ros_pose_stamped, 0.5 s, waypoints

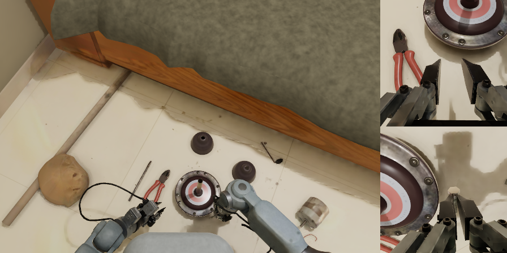R 266 -133 97, -9 18 -98, -92 -39 1, 7. L 299 81 118, 46 -53 -71, -76 -65 0, 24. Camera 61 -7 1445, 40 -2 -91, 0 -100 2
right_pose: {position: {x: 0.2661, y: -0.1333, z: 0.0972}, orientation: {x: -0.830, y: 0.549, z: 0.087, w: 0.052}}
right_gripper: {position: 0.0070}
left_pose: {position: {x: 0.2989, y: 0.0807, z: 0.1183}, orientation: {x: 0.842, y: -0.386, z: 0.344, w: 0.158}}
left_gripper: {position: 0.0243}

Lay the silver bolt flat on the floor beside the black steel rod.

right_pose: {position: {x: 0.2570, y: -0.0619, z: 0.1158}, orientation: {x: -0.836, y: 0.538, z: 0.088, w: 0.057}}
right_gripper: {position: 0.0000}
left_pose: {position: {x: 0.2354, y: 0.0019, z: 0.1511}, orientation: {x: 0.785, y: -0.491, z: 0.320, w: 0.201}}
left_gripper: {position: 0.0251}
